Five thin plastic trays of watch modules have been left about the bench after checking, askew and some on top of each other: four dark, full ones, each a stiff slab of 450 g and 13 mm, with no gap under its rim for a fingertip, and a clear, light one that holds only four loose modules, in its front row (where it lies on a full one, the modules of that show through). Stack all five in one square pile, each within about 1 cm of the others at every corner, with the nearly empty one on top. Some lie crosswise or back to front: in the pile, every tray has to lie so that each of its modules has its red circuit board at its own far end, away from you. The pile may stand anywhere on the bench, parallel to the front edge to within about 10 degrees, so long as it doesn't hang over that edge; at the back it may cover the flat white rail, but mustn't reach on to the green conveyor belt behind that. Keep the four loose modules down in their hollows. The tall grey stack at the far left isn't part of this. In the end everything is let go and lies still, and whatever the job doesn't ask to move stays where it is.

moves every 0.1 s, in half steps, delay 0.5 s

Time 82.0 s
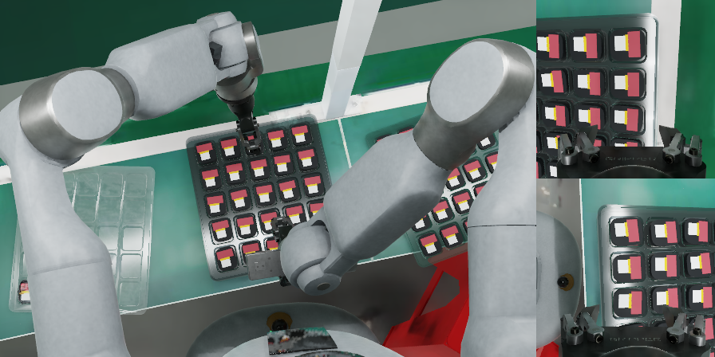C576 R505808290483597519485479597076e568672319 L494808346514597481482521596075e439673307

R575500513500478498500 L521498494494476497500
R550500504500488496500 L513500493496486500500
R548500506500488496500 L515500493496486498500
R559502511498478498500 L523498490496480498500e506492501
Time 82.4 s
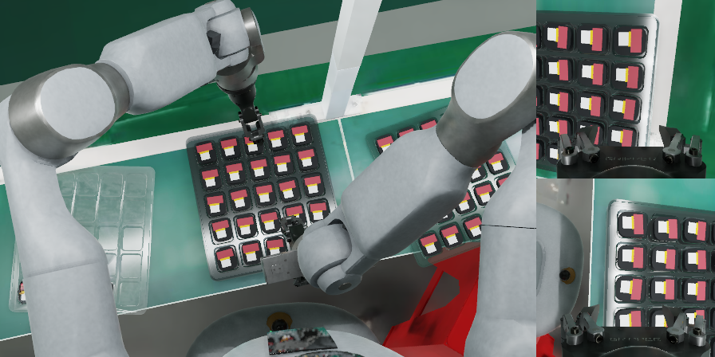C576 R513804290481597517474479594076e573665317 L496804346517597481471523593075e437672306

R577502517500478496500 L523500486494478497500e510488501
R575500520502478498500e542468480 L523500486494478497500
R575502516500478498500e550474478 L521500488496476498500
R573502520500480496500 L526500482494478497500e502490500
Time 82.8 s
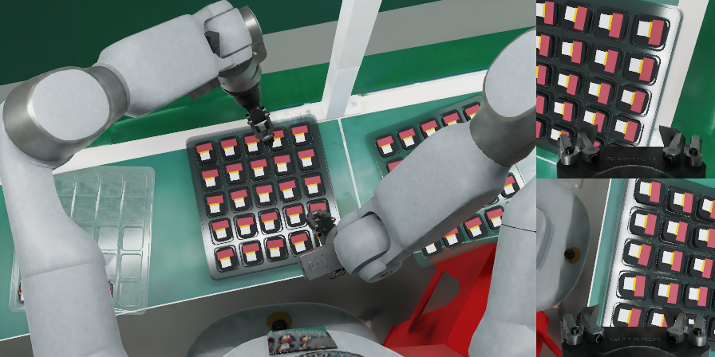C576 R523804293480597515461478589076e579657314 L499804346521596481459526587075e436673306

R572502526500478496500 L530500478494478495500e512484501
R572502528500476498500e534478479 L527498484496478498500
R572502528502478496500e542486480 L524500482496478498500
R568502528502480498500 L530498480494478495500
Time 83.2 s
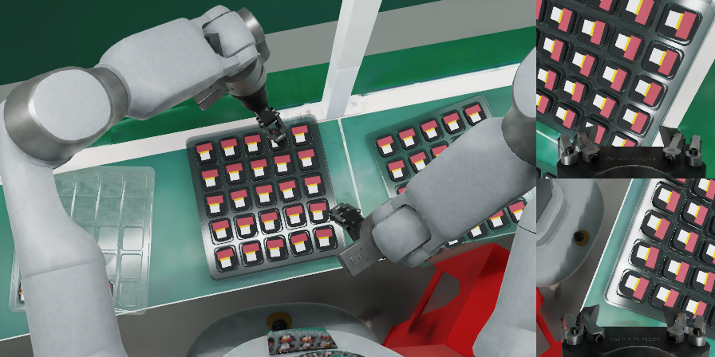C576 R540805297478597511443478579076e585649310 L505804344527595482443530576075e437672306

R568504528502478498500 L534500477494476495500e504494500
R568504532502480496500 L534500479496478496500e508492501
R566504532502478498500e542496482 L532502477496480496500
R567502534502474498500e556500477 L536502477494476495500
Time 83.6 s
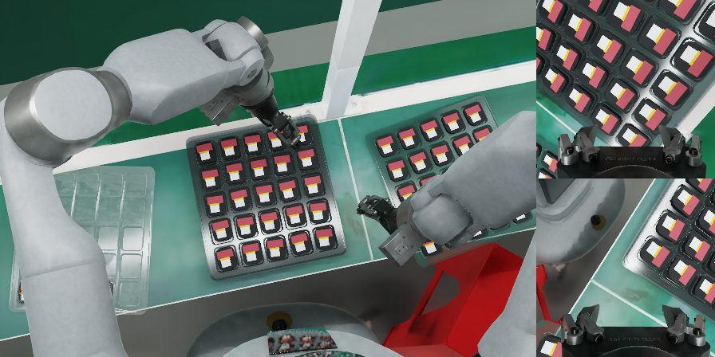C576 R552805301478597508430478568076e590645307 L510804342531594485432533566075e437671306

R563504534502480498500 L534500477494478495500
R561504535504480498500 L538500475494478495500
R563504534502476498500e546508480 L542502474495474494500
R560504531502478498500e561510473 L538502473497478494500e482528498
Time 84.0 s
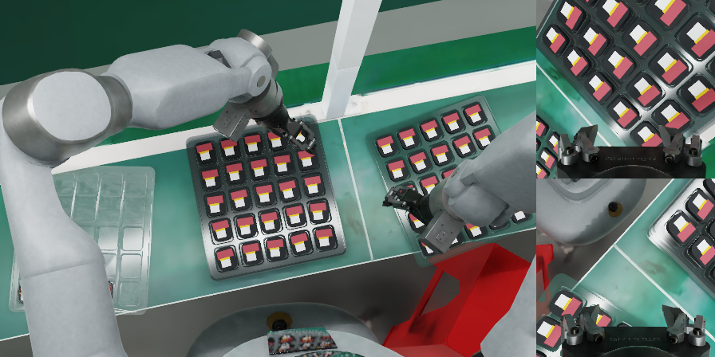C576 R566806307477597505417478551076e595643304 L518804338537592488422538550075e436671306

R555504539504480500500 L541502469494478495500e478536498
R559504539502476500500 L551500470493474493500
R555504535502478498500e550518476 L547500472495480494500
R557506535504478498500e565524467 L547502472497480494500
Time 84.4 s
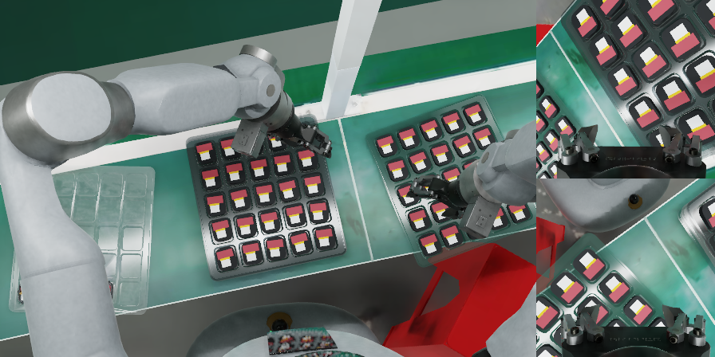C576 R577806311478598502409479537076e601643301 L525804335542591492416542535075e436673306

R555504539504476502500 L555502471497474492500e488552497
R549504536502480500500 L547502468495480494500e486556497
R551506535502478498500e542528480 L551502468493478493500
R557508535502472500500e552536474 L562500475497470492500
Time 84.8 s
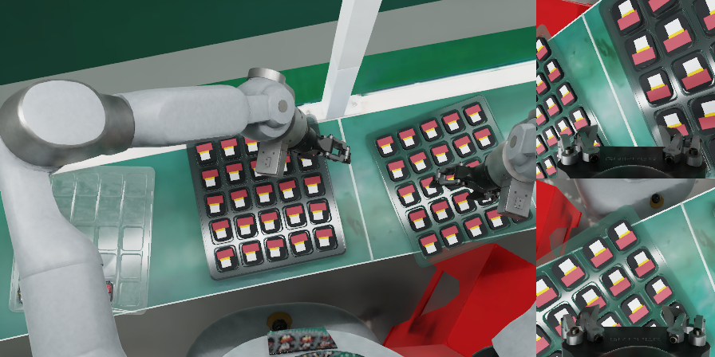C576 R589807318479598499404479519076e609645298 L533805330546589497413545519075e433679306

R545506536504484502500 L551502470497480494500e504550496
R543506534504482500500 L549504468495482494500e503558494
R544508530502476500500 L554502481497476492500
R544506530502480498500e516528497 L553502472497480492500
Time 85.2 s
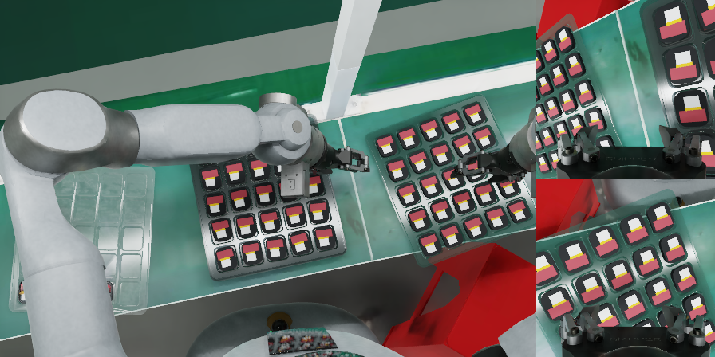C576 R600808325478597496402478498076e618650294 L545805326550586505414550499075e433689306

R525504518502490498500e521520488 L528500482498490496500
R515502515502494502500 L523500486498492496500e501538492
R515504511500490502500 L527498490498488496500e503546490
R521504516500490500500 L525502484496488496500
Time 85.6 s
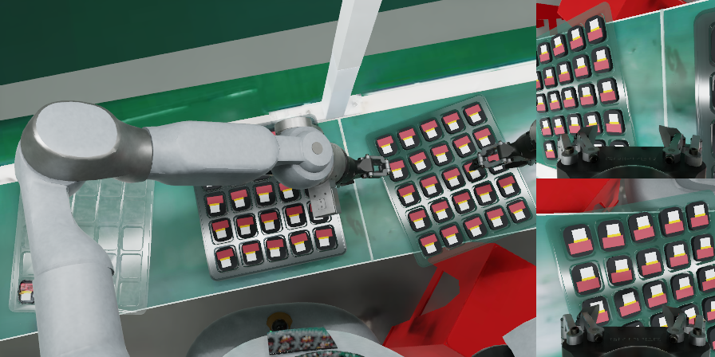C576 R608809331478597494404477484076e622655293 L554806322553584511417554486075e435697305

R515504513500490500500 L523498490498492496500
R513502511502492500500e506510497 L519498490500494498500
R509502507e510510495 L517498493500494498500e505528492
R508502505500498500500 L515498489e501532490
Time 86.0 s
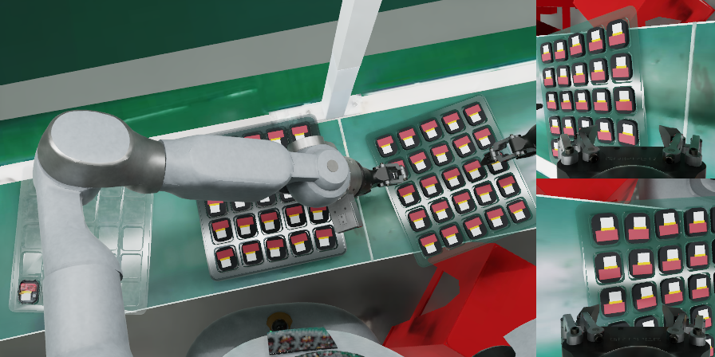C576 R613810334478597493406477475076e624658293 L560807320554583515420556478075e438704305

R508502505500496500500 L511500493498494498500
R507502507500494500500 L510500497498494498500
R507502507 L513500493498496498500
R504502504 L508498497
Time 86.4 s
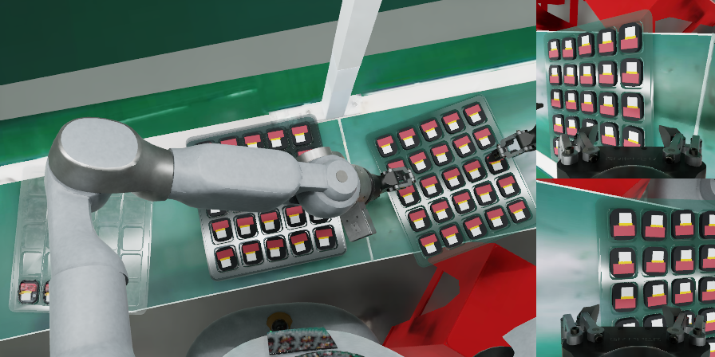C576 R616810336478597493407477470076e624660293 L564807318554582518422557475075e439708303

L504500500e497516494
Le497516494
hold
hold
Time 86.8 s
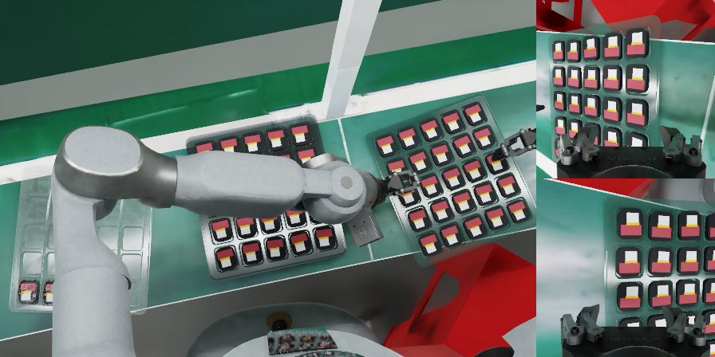C576 R618810337479597492408477467076e624661294 L566807317555582519423558471075e440713302

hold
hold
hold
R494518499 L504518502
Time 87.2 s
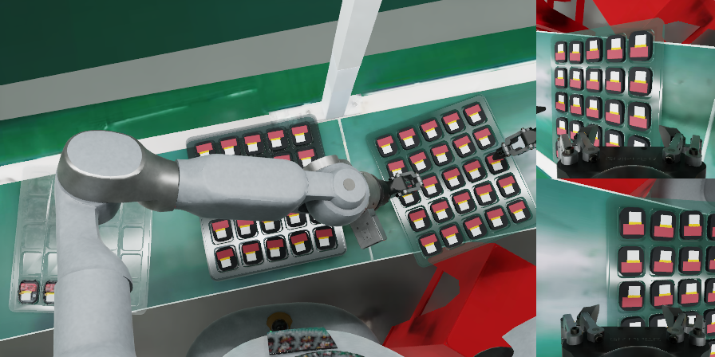C576 R618810337479597492408477467076e623662295 L567807317555582519424558471075e441715301

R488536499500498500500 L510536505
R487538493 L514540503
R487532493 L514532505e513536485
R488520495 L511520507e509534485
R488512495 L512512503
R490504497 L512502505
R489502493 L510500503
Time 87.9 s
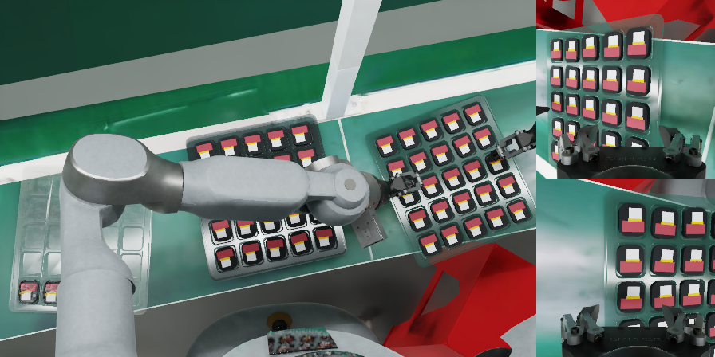C576 R616816337479597492409477466076e623664296 L568812318555582519424558471075e442718300

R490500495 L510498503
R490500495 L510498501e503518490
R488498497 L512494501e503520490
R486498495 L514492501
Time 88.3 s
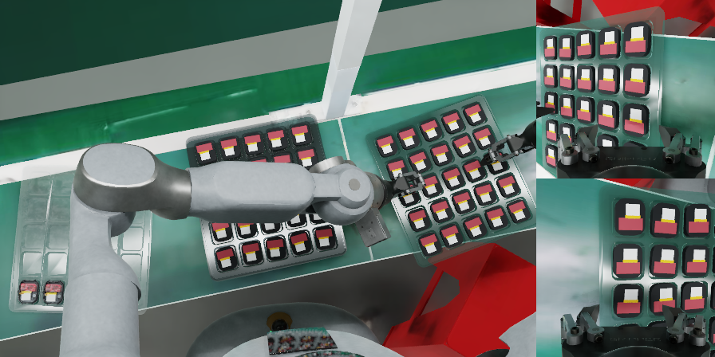C576 R614818336479597492409477466076e622666297 L570815319555582519424558471075e444722299

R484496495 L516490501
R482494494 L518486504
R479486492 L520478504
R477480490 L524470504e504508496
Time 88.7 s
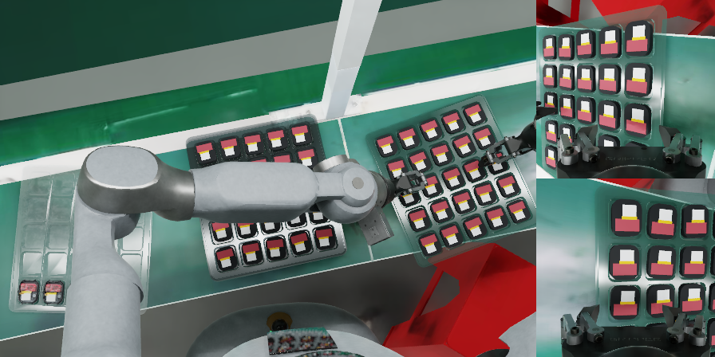C576 R613819336480598492408478466076e622666297 L570816319554582519423557470076e445724298

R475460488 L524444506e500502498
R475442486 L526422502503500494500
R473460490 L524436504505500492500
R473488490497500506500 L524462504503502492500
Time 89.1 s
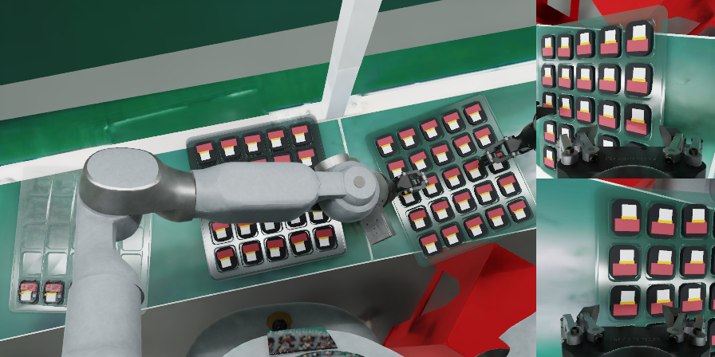C576 R613817336481598493408480466077e622663296 L571815320553583518423556470076e445724298

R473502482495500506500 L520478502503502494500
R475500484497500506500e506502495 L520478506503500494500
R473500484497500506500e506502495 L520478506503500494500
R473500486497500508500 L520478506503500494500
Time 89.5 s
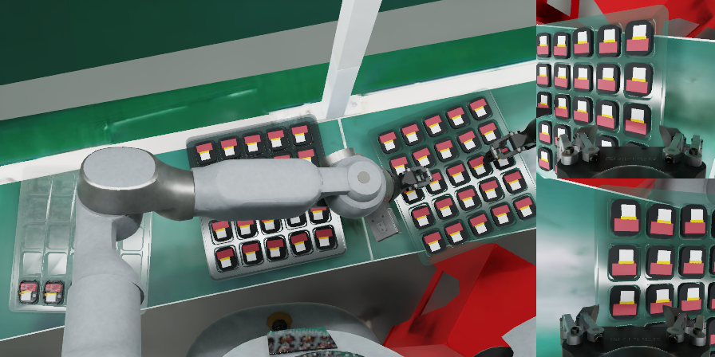C576 R613809337482598494408481466078e623659294 L571808320552583519423555470076e445724298

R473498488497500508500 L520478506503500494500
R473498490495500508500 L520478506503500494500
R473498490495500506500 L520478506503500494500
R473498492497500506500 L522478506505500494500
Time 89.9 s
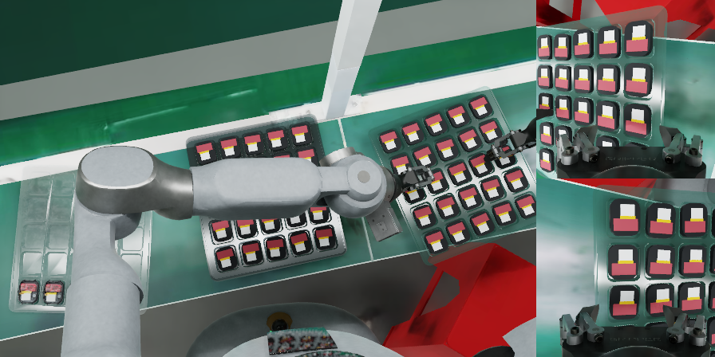C576 R614809336482598494408481466078e624658293 L571808319552583518422555470076e444724298

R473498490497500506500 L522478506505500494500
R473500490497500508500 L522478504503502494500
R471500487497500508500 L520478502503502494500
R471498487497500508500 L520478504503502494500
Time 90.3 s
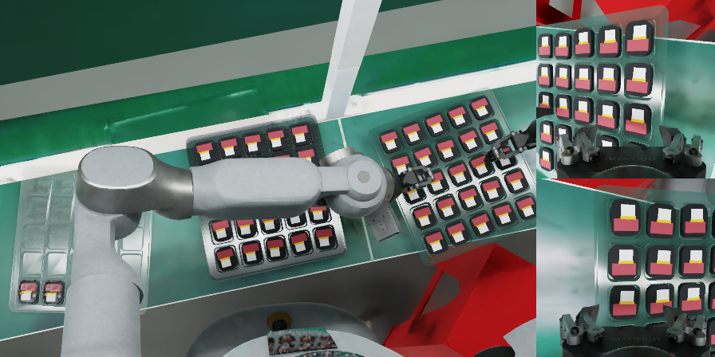C576 R614809336482598493408481466078e624658293 L571808320552583518423555469076e444724298

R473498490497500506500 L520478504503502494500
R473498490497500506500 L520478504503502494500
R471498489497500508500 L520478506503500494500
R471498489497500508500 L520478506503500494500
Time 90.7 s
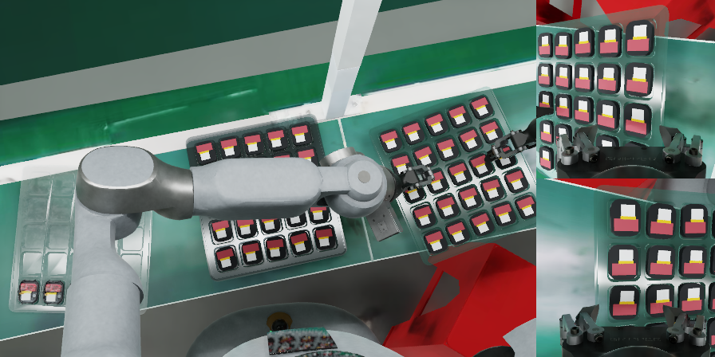C576 R614809336482598493408481466078e624658293 L571808320552583518422555469076e445724298

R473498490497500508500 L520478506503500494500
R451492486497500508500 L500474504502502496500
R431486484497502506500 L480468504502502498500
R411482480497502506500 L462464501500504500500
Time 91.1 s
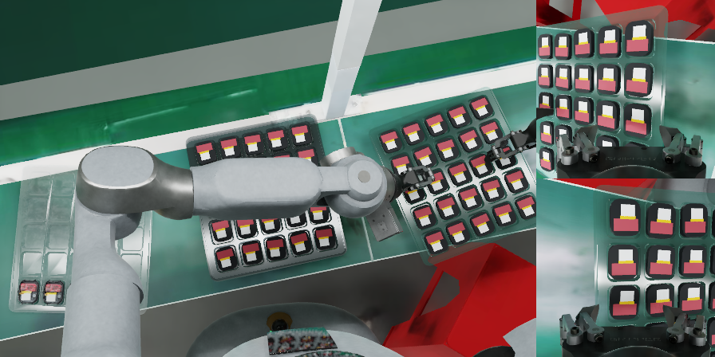C576 R614809336482598493408481466078e624658293 L571808319552583518422555469076e443723298

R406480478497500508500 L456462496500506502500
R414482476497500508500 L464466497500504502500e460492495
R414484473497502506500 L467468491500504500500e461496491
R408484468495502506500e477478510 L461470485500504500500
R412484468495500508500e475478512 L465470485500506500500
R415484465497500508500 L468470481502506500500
